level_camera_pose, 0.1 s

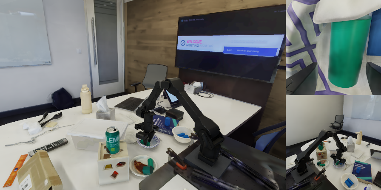R 51 604 820, 0 99 -15, 55 12 82, 43. Camera 636, 1 33 94, 100 -4 0
R513651455500599485555512582043

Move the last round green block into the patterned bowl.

R513651455500599485555512582042
